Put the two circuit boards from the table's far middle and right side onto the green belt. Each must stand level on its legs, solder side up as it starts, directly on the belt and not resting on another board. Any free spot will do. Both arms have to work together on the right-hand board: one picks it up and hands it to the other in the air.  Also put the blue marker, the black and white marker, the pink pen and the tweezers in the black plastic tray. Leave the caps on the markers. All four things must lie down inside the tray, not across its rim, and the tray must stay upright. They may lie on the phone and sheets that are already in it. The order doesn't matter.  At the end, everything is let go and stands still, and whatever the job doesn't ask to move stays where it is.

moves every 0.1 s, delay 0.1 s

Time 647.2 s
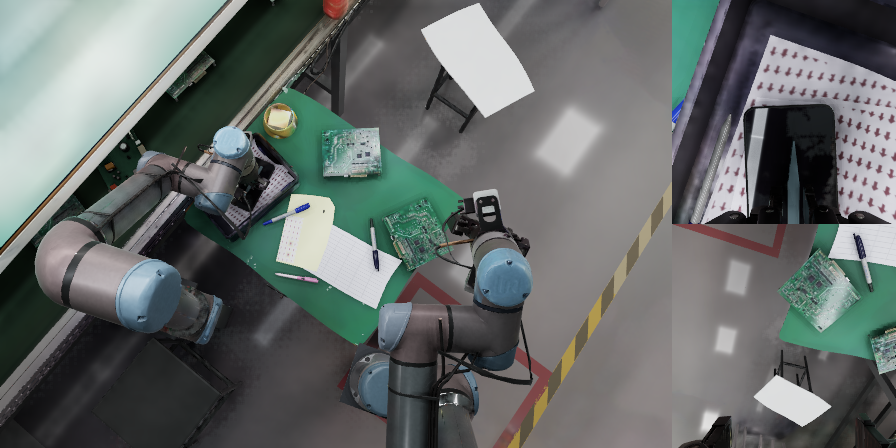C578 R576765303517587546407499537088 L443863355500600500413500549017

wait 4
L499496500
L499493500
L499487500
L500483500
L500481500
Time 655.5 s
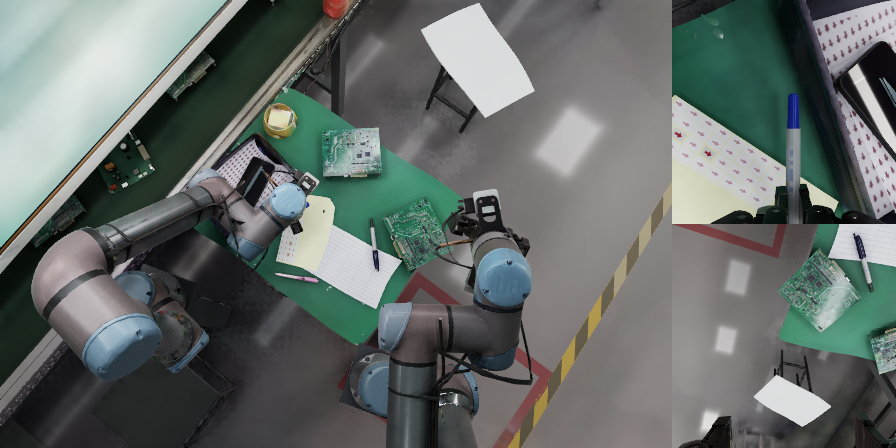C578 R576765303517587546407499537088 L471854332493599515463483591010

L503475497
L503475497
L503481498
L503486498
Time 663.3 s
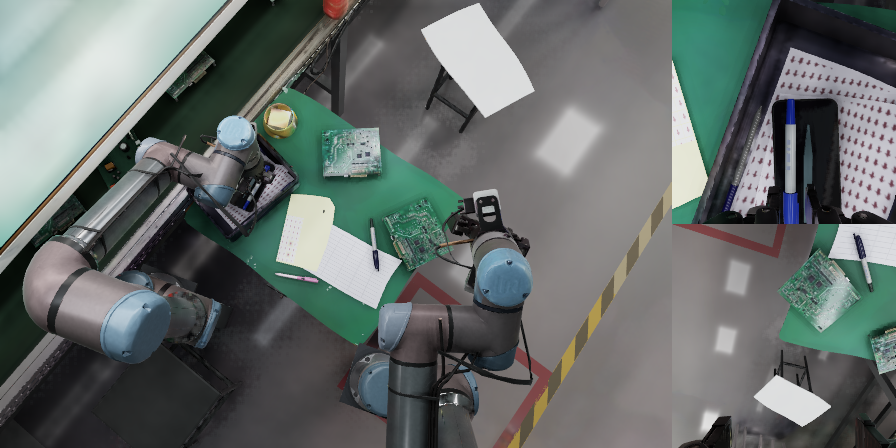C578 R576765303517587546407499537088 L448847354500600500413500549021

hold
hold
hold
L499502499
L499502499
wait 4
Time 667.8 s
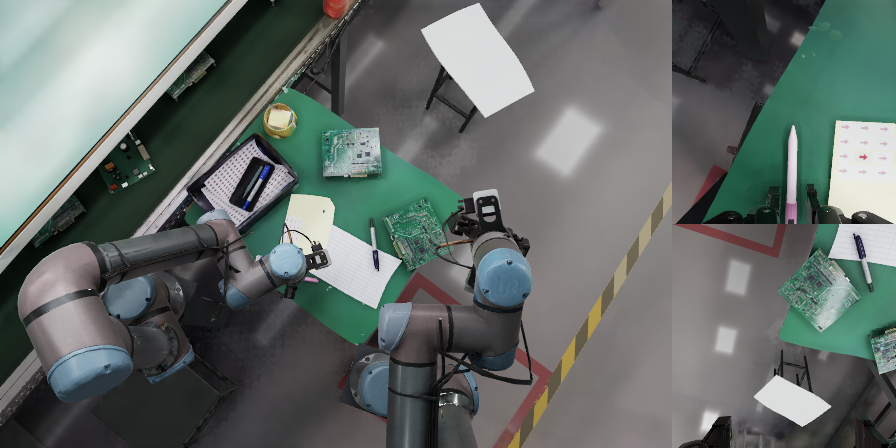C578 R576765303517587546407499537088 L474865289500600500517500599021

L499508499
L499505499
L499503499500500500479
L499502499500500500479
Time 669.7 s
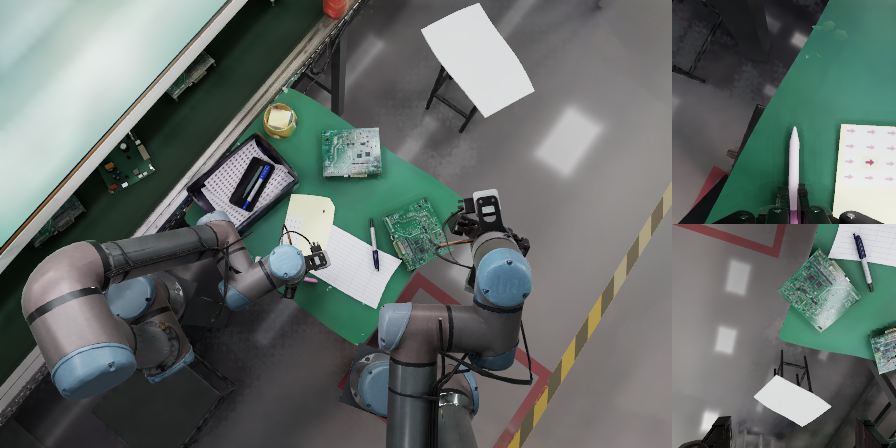C578 R576765303517587546407499537088 L474866289500600500517500599008

L502475501
L501475501
L501474501
L501474500
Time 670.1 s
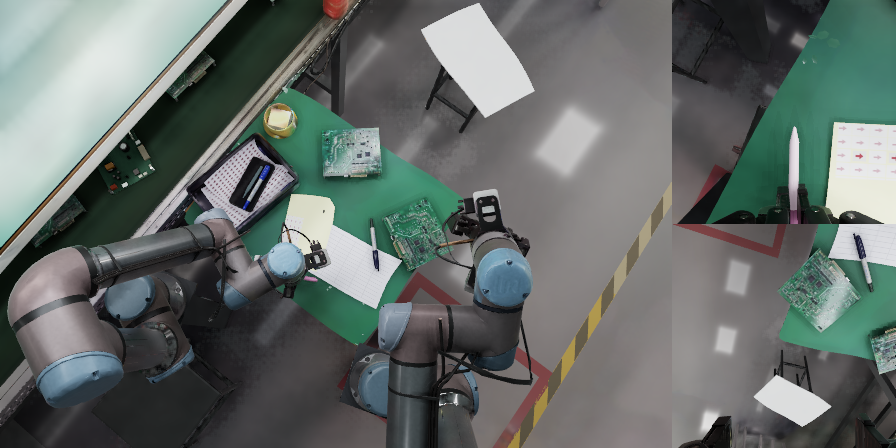C578 R576765303517587546407499537088 L474861289500600500517500599008

L501480501
L501485501
L501491501
L501494501
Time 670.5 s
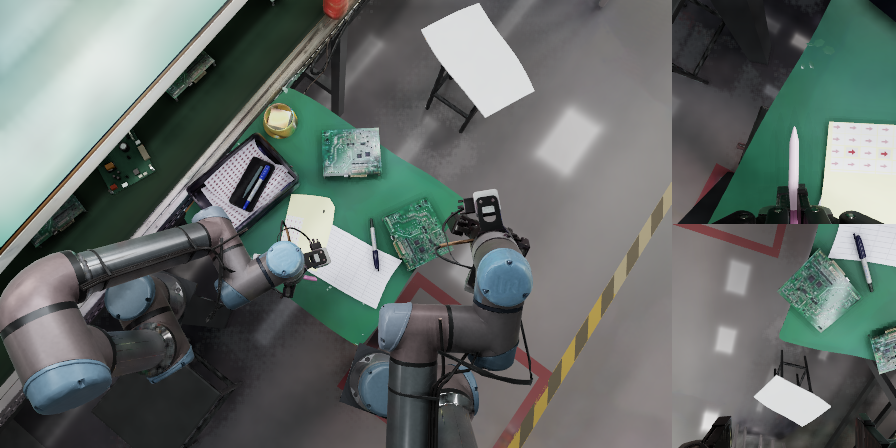C578 R576765303517587546407499537088 L474856289500600500517500599008

L501496501
L501497501
L501498501
hold
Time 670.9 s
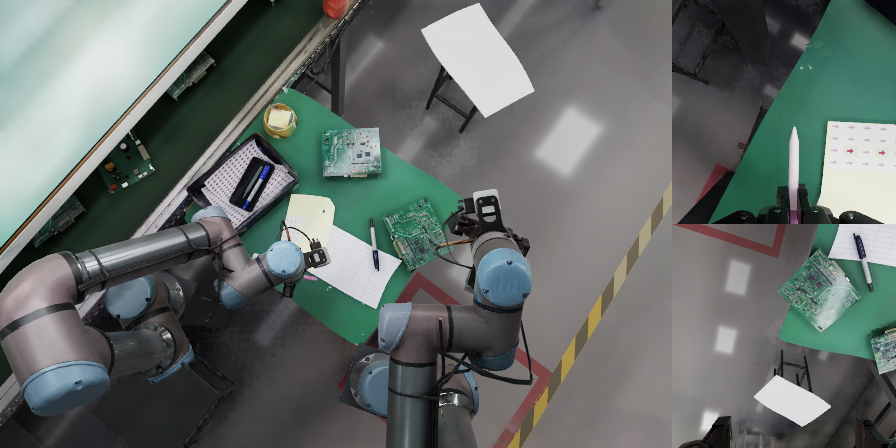C578 R576765303517587546407499537088 L474855289500600500517500599008

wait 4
L499500505500498500493
L494498520501491500493
L487496541502481500493
L476494566503470501493
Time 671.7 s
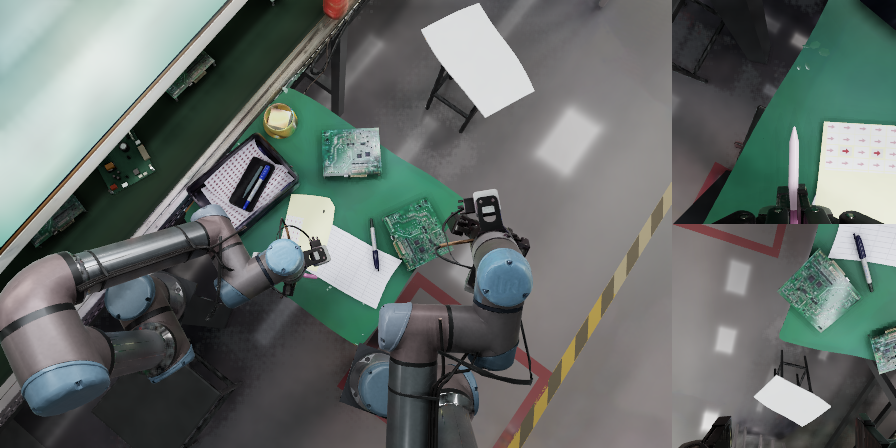C578 R576765303517587546407499537088 L474855291500600501514499599008

L462492588504458502493
L446490604504449502493
L430489613505442503493
L441491588504454502493
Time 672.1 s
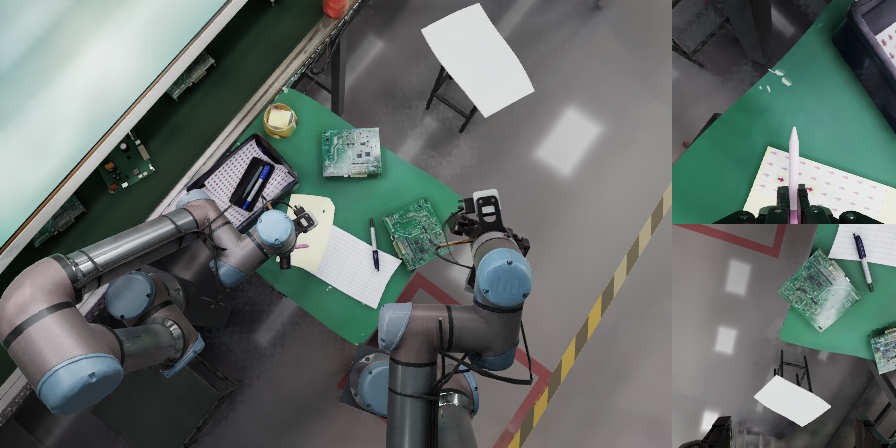C578 R576765303517587546407499537088 L467853310499600503483496598008

L430490585504451502493
L422490580504451503493
L413490577504448503493
L410490569504449503493
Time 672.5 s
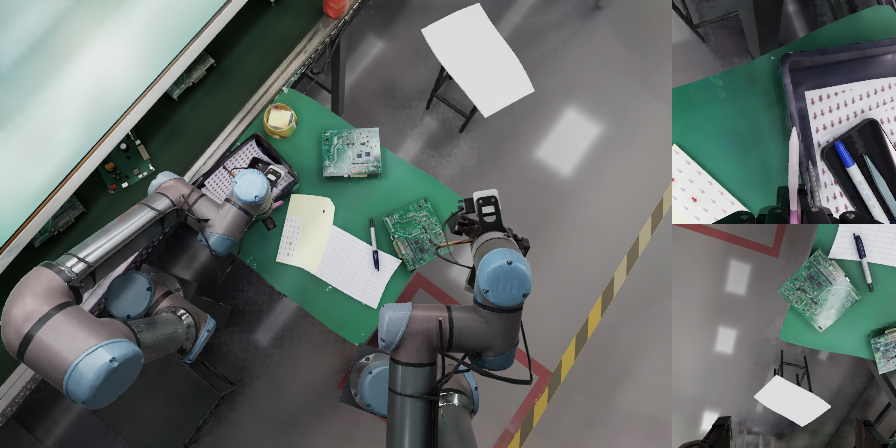C578 R576765303517587546407499537088 L450850333495600506444492583008

L417491556504455503493
L435493540503466502493
L456496524502477502493
L474498513501487501493
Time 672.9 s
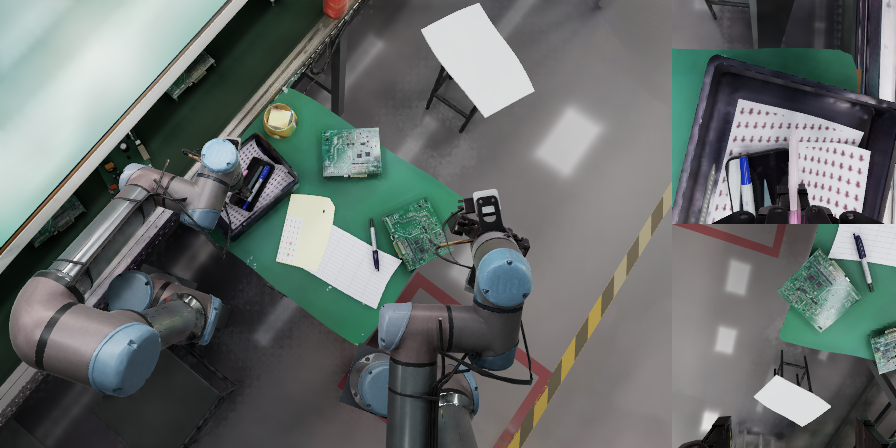C578 R576765303517587546407499537088 L431848348491599506418489556008

L486499506500493501493
L493500502500497500493
L496500500
hold
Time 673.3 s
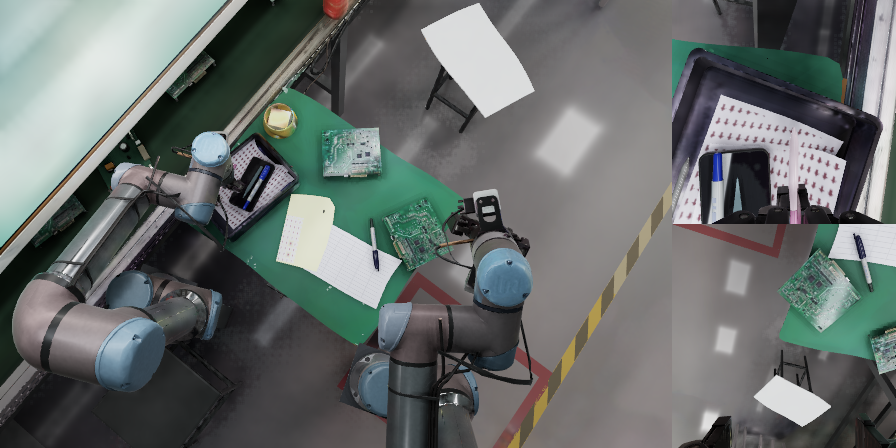C578 R576765303517587546407499537088 L427847351489599506414488549008

hold
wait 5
L500506500
L500511501
L499517501
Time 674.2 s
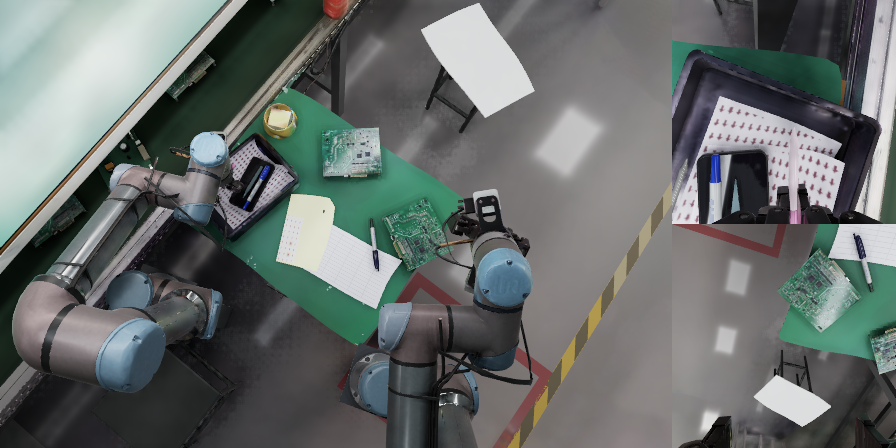C578 R576765303517587546407499537088 L426848350490599506414488549008

L499520502
L498522502
L497523502
L497523502
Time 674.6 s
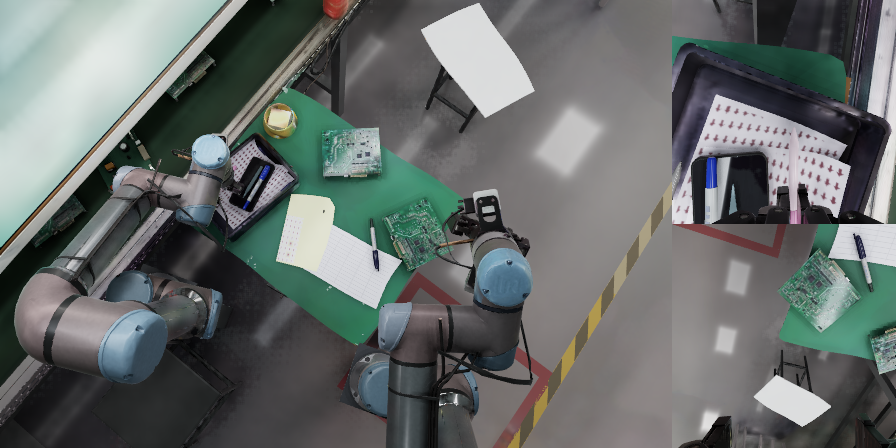C578 R576765303517587546407499537088 L426852351490599506414488549008

L497523502
L497523502
L497523502
L498518501
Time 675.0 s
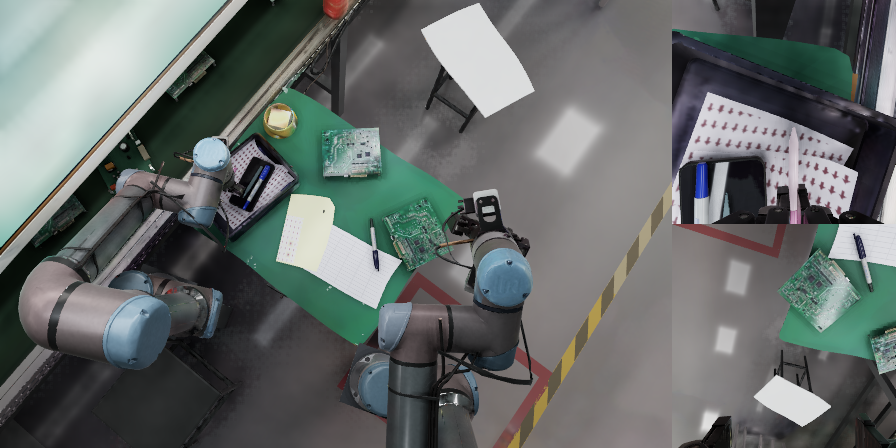C578 R576765303517587546407499537088 L425858351490599506414488549008

L498515501
L499513501
L499510501
L499508501
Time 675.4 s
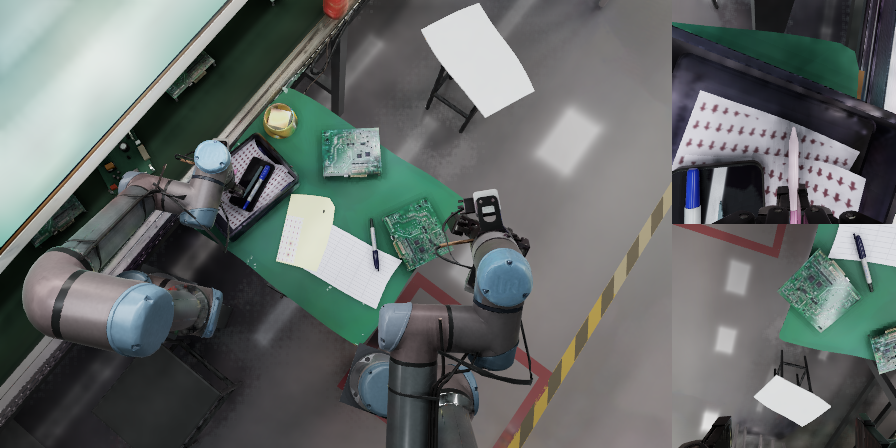C578 R576765303517587546407499537088 L425861351490599506414488549008

L499505501500499500514
L499503501500499500511
L499502500500500500511
L500501500500500500511
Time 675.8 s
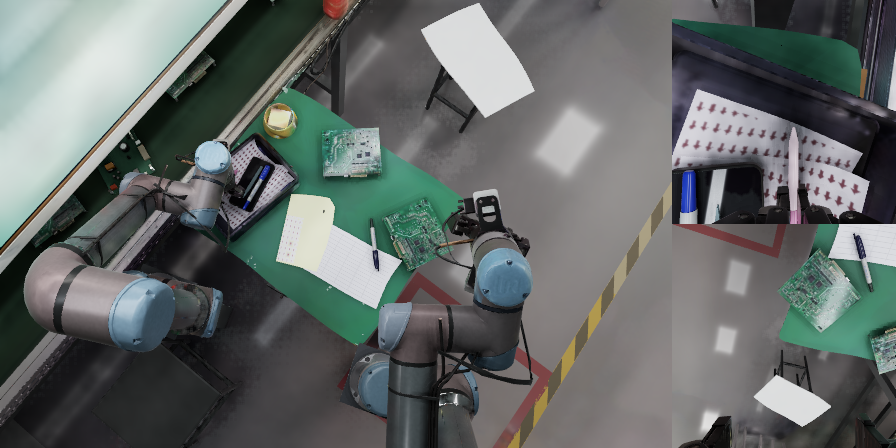C578 R576765303517587546407499537088 L425863351490599506414488549012

hold
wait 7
L500496500
L501493500
L501488500
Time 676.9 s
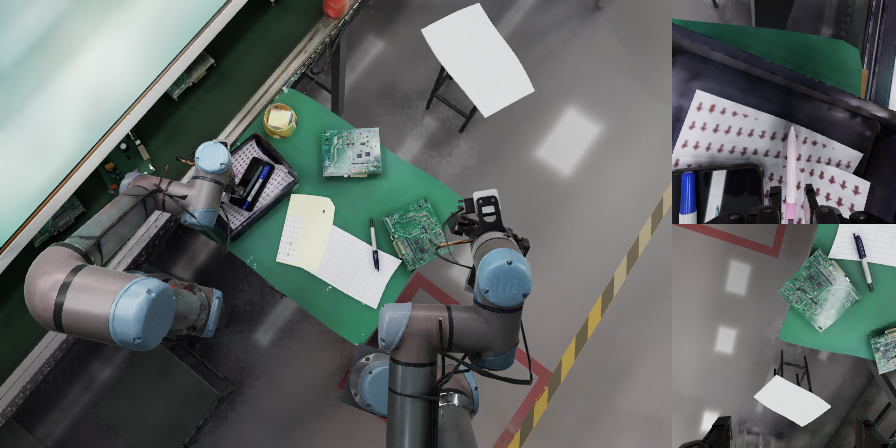C578 R576765303517587546407499537088 L425863351490599506414488549019

L502483500
L502481500
L502479500
L502478500500499500506
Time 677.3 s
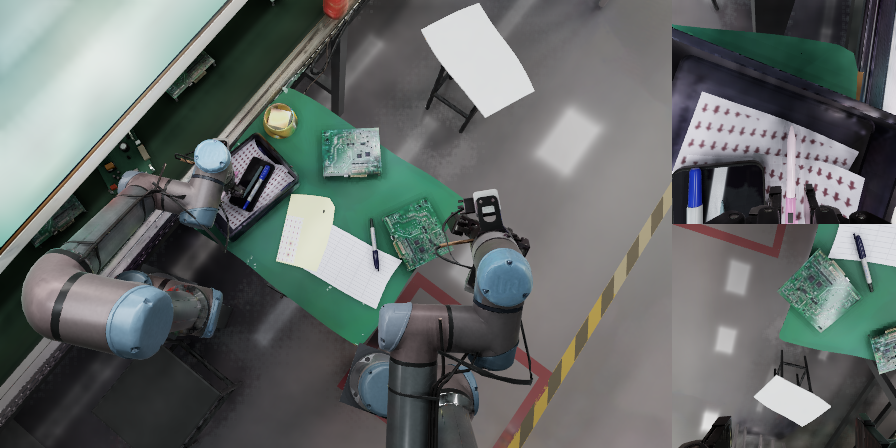C578 R576765303517587546407499537088 L425860351490599506414488549019

L502478500500499500506
L502483500500499500506
L501488500501500500506
L501492500
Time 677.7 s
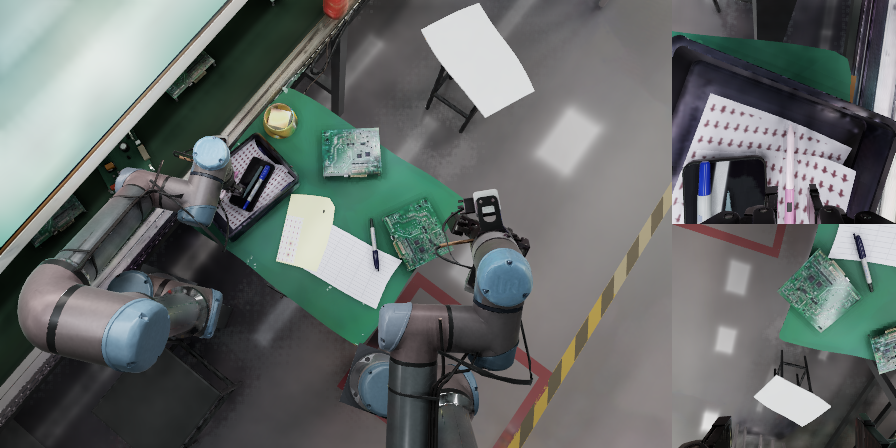C578 R576765303517587546407499537088 L426855351489599506414488549024

L500495500
L500497500
hold
hold
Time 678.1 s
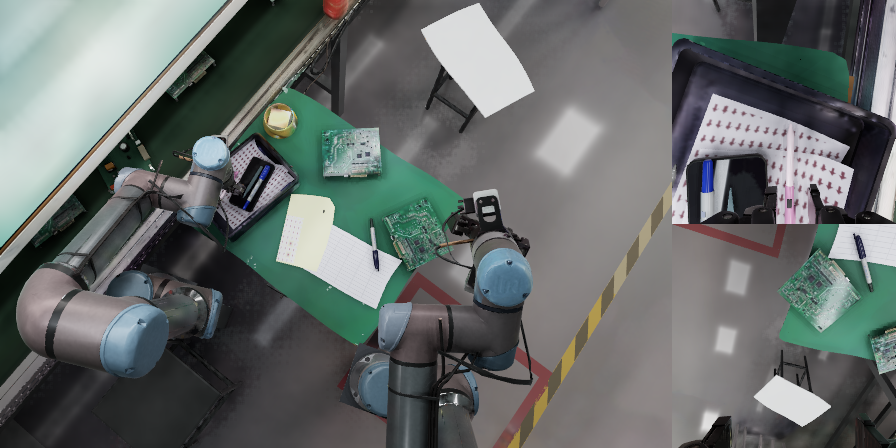C578 R576765303517587546407499537088 L426854351490599506414488549025

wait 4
L502500501
L507500502500498500500
L515499504500496499500
L526497506500494499500
L538496508501492498500
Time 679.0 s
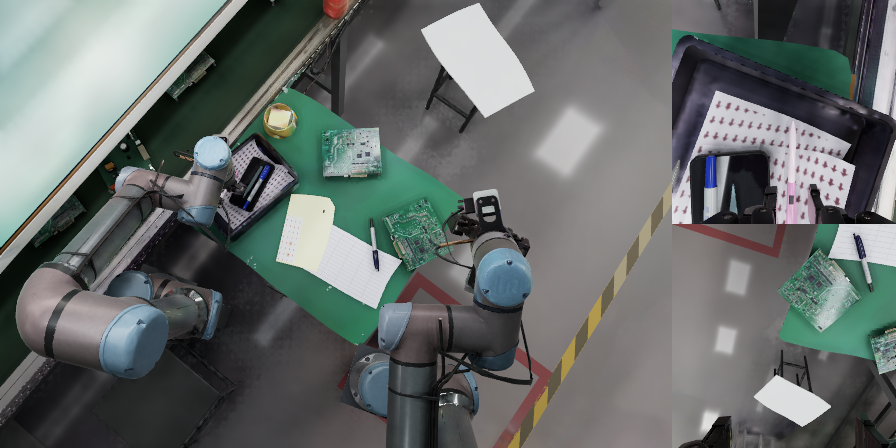C578 R576765303517587546407499537088 L427853351490599507413488548025

L551495508501490497500
L562495507501488496500
L573495505501486496500
L583496501501484495500
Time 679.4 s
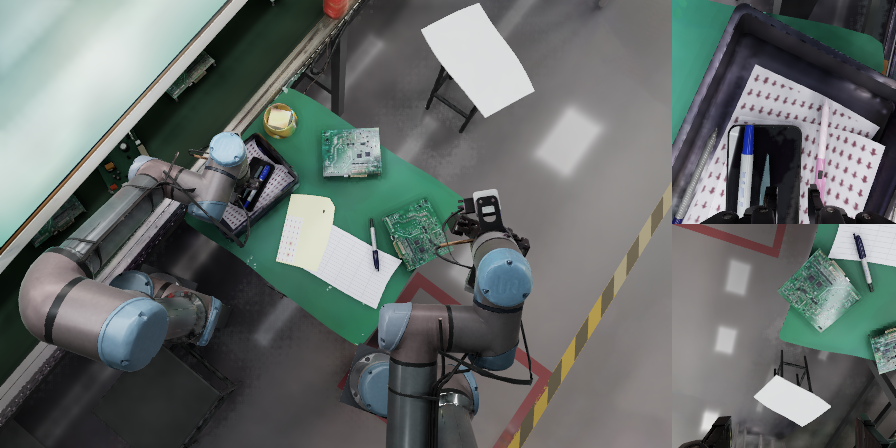C578 R576765303517587546407499537088 L438852353491599507409489541025

L593497496500483495500
L600499489500482495500
L606501481499481495500
L610503473499480495500
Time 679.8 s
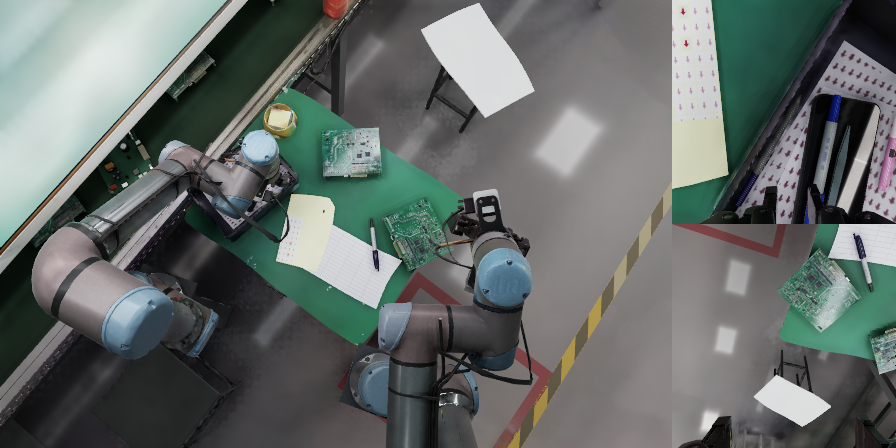C578 R576765303517587546407499537088 L459851352494600506404493528025

L612505464499480496500
L612507456498480496500
L609509449498480497500
L605511442497481497500
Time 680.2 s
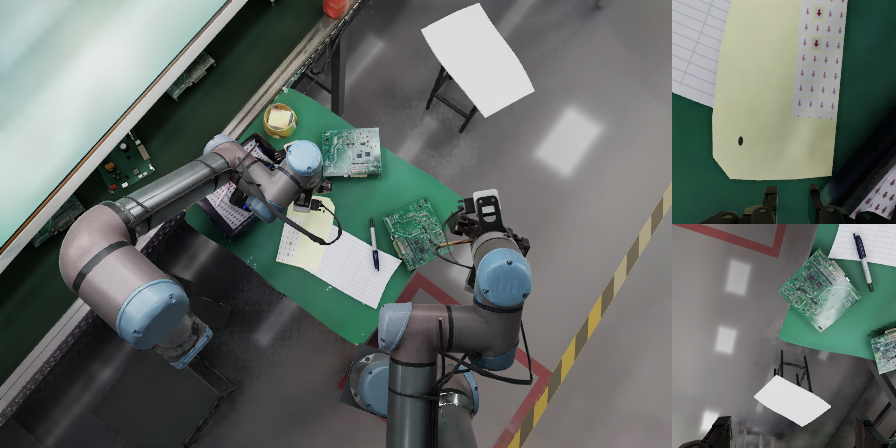C578 R576765303517587546407499537088 L486852344497600505401497512025

L598513438497482497500
L590514435497483498500
L580514436497485498500
L570513439498486499500
